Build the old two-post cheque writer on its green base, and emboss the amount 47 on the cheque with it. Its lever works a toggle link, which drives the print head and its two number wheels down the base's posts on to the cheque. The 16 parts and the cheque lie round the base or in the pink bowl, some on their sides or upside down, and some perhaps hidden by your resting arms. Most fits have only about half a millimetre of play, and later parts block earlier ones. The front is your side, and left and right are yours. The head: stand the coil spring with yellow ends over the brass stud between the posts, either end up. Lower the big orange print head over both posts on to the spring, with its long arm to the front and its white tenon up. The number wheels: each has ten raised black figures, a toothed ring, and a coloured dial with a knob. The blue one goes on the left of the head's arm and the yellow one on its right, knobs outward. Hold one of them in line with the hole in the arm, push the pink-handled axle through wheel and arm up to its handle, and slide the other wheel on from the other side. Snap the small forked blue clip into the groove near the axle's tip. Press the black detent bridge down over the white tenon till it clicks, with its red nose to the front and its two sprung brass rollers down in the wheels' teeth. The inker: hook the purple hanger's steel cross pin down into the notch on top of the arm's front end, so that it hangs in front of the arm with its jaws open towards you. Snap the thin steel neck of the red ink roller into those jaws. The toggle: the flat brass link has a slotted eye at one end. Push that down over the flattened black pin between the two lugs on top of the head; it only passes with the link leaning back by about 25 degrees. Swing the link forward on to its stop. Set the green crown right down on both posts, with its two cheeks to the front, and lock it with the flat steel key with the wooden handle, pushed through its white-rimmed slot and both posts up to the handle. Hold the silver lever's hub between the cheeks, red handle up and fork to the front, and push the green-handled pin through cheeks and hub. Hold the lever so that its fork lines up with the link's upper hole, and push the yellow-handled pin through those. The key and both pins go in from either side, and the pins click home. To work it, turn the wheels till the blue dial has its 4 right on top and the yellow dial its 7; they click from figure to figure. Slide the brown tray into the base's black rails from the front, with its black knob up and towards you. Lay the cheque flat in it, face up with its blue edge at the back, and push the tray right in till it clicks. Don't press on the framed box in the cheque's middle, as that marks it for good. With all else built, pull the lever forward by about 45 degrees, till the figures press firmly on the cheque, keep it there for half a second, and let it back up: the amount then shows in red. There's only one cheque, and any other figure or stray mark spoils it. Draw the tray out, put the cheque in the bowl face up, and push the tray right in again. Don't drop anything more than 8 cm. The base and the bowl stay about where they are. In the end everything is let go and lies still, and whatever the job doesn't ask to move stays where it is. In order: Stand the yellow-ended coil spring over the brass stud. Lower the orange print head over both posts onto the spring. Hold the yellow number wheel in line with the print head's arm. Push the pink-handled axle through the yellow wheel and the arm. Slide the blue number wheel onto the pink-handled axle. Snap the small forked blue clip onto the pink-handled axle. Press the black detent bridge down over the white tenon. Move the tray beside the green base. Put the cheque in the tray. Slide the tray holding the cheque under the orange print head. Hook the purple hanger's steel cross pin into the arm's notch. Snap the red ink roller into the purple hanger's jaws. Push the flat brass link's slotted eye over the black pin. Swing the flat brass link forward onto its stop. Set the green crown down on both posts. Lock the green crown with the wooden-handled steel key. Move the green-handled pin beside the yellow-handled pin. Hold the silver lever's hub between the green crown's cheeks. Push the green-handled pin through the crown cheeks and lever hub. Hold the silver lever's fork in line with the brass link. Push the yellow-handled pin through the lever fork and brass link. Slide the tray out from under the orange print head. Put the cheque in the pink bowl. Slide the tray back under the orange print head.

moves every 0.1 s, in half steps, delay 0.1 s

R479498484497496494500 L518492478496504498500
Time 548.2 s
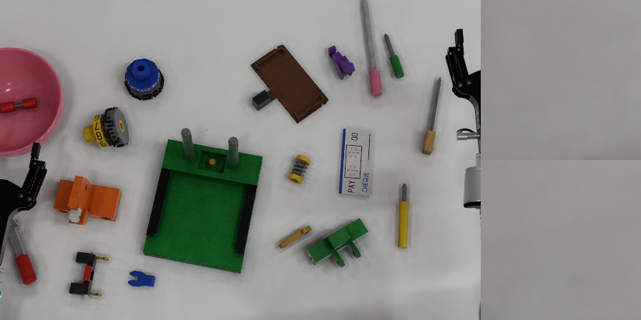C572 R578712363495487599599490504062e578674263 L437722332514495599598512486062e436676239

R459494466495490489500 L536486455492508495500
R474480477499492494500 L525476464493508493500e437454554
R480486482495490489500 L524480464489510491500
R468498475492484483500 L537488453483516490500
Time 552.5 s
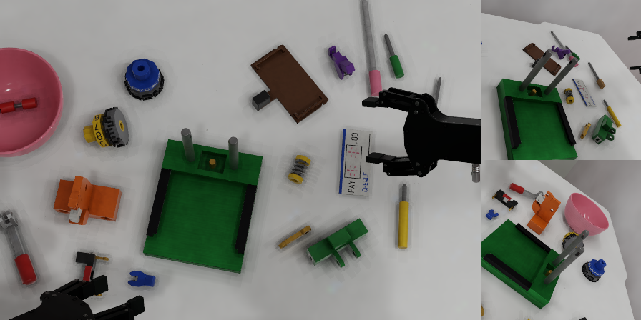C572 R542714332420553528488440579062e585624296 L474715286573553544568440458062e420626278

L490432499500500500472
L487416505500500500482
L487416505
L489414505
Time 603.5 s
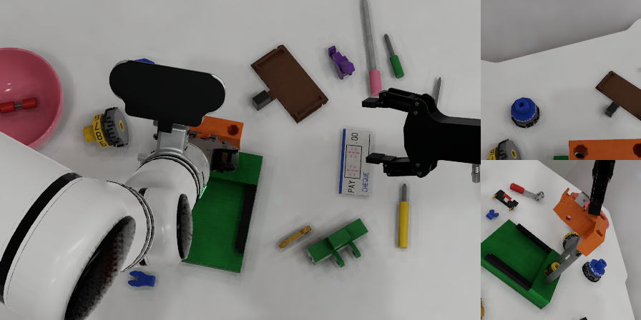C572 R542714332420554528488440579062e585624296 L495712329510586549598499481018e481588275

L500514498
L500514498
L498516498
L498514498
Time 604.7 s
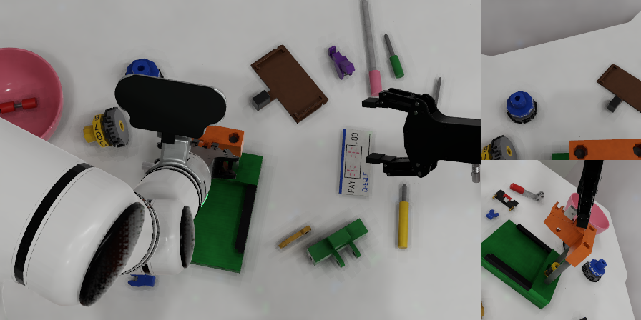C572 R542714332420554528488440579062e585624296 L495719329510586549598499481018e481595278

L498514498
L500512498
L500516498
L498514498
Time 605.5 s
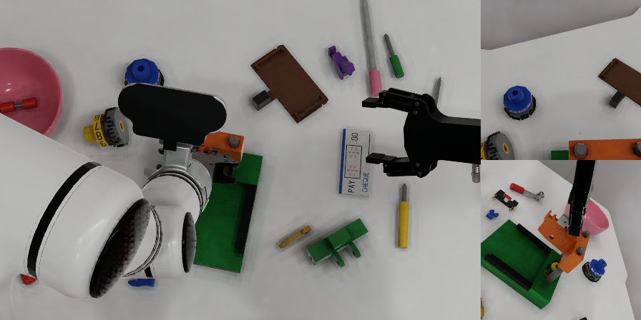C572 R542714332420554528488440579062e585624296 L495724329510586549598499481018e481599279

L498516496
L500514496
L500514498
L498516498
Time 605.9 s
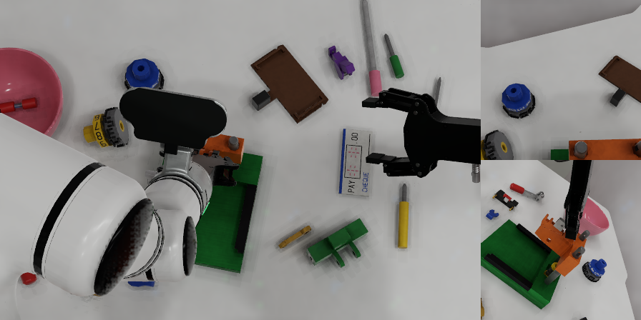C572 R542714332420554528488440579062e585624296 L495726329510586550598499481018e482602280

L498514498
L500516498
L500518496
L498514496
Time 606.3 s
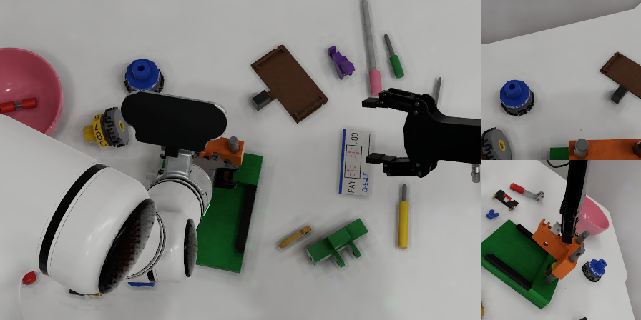C572 R542714332420554528488440579062e585624296 L495729329510586549598499482018e482604281

L498514498
L500516498
L500514498
L500508498
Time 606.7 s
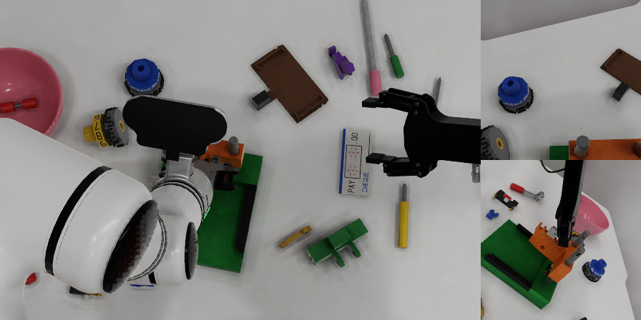C572 R542714332420554528488440579062e585624296 L495732329510586549598499481018e482607281

L500502500
hold
hold
hold
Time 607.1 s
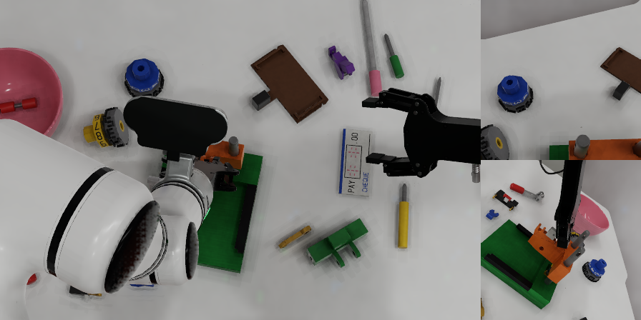C572 R542714332420554528488440579062e585624296 L495732329510586549598499481018e482607281

hold
L500500500500498500514
L500500500500498500513
L500500500500500500510
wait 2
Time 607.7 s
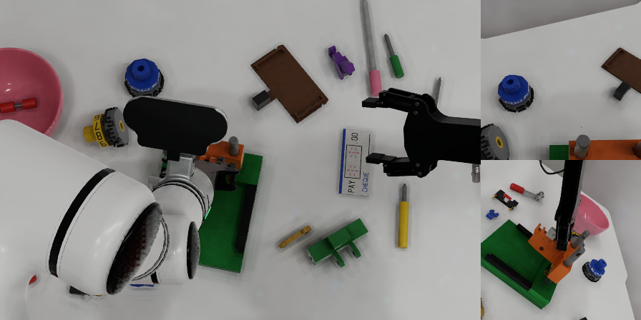C572 R542714332420554528488440579062e585624296 L495732329510586549598499482029e482607281

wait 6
L497480488
L496458476
L485444487502506502500
L472440499502510504500
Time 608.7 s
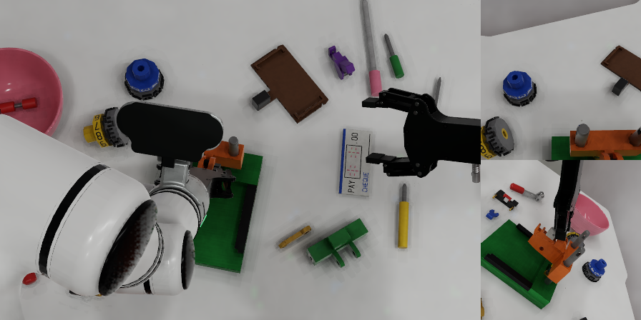C572 R542714332420554528488440579062e585624296 L494727325510587548598499482029e481602280

L453454514501520510528
L442470519503532514528
L442488515501534514518
L451500511499532514500
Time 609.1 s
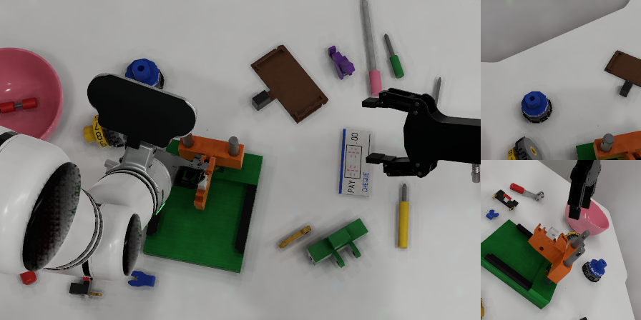C572 R542714332420554528488440579062e585624296 L485719327512587548593507464055e472594281

L457504512501532514500
L459506512501534514500
L459506510501534514500
L457506512501532514500
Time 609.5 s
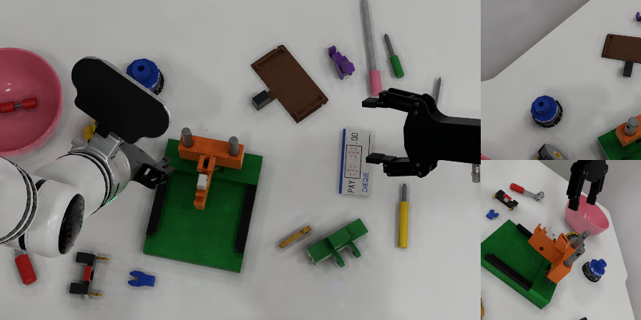C572 R542714332420554528488440579062e585624296 L476720329514588544579517442057e461594284

L459508512501534514500
L457506512501534514500
L459506510501534512500
L459508512503534512500
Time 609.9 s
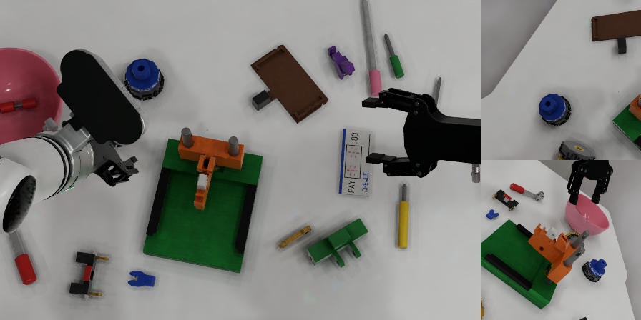C572 R542714332420554528488440579062e585624296 L468722332516590541560524423057e450595284

L453512512503532512500
L453516512501532512500
L469512509499518508500
L473514506500510504500
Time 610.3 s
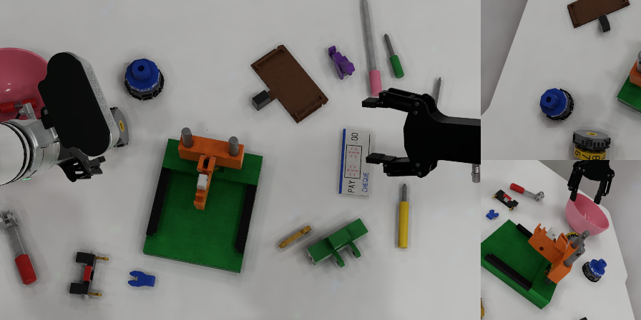C572 R542714332420554528488440579062e585624296 L459724334517591538538530412057e437599284

L479518506502512502500
L471520505502508504500
L480516504500506504500
L487512505500506502500
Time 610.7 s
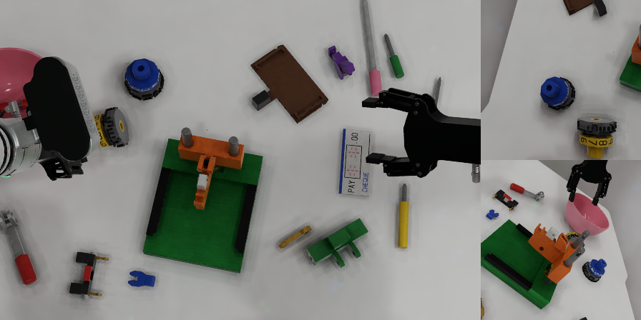C572 R542714332420554528488440579062e585624296 L455727335518591538531531410057e430603282

L488510503500506502500
L488510501
L490510503500504502500
L488510503500506502500
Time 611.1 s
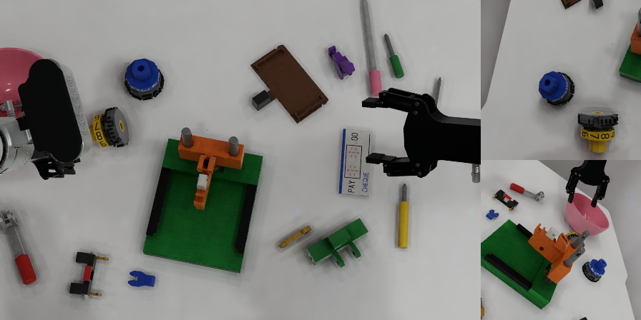C572 R542714332420554528488440579062e585624296 L452730336518591537527532409057e426606281

L492508501
L494504499
hold
hold
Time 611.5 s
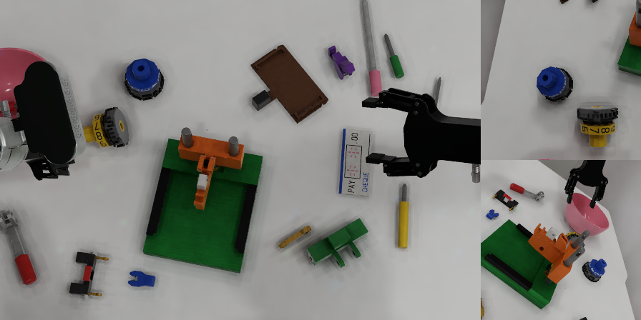C572 R542714332420554528488440579062e585624296 L451731336518591536525532408057e424609281

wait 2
L511522511
L522546522
L534558521496500500500
L532558519
L521536510
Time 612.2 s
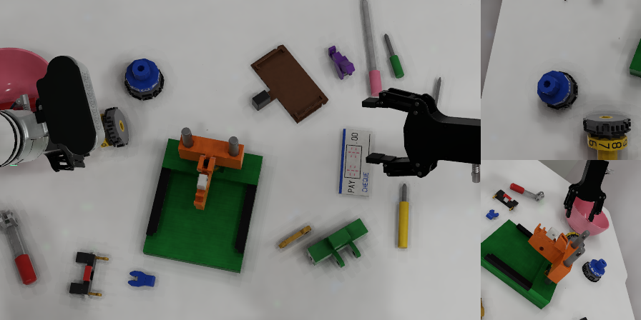C572 R542714332420554528488440579062e585624296 L455739341517592536525532408057e427618283

L516532504
L515532511498498502500
L519534510
L516522504
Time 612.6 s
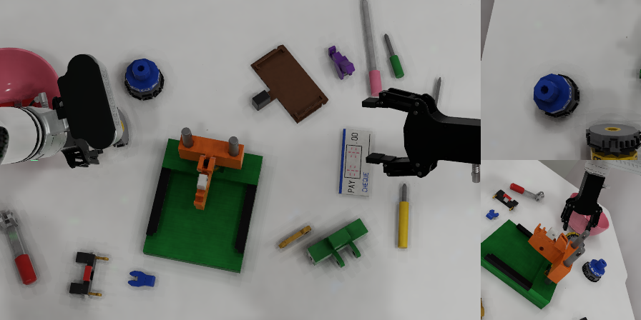C572 R542714332420554528488440579062e585624296 L457745344516592536525531408057e430626283

L510518503
L506518505
L508518503
L506518501
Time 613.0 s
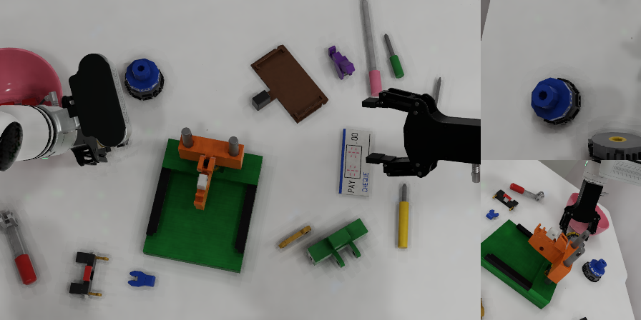C572 R542714332420554528488440579062e585624296 L459749345516592535525531408057e432631283

L508514503
L506514501
L506516501
L504512500
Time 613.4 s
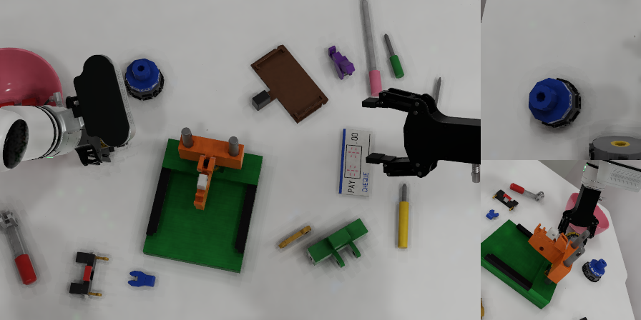C572 R542714332420554528488440579062e585624296 L459752346516592535525531408057e433635282

L506506499500500498460
L504502498500500498460
L504500498500500500460
L502500498500500500460
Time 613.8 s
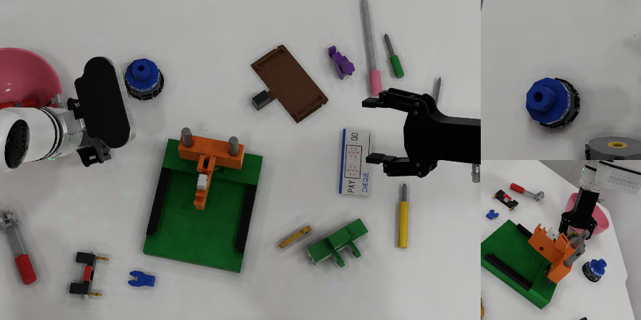C572 R542714332420554528488440579062e585624296 L460753346517592535526531408044e434637282

L502500498500500500460
L502500500500500500460
hold
hold
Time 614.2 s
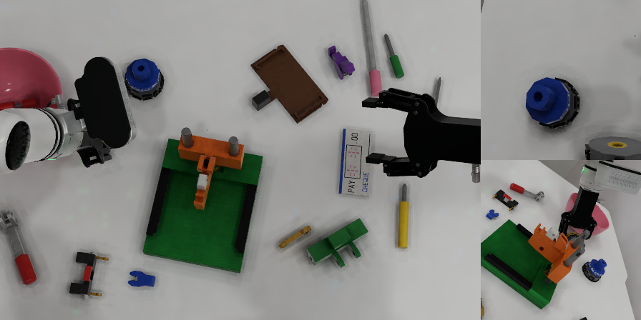C572 R542714332420554528488440579062e585624296 L460753346516592535526531408044e434636282

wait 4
R507524515497510492467 L504480498
R515550530492520483467 L504460498
R511546527491516485478 L499456508
R506532521493516487494 L506450499498496500490
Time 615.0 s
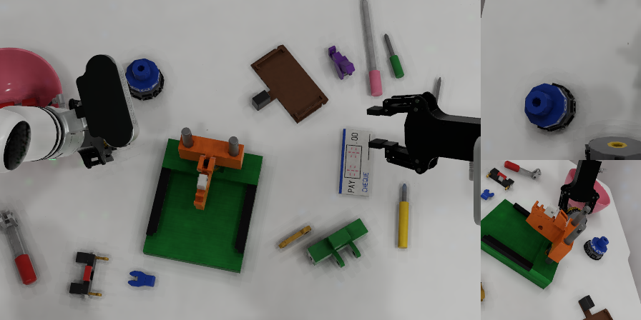C572 R544720336427560533491444582033e583624297 L461749345517592534526530408044e434631284

R508530519491518485500 L522442484494492499490
R504524516491518485500 L525438488496494500490
R503518514493518485500 L532442485494492501490
R501516510493518485500 L536446477492486501490
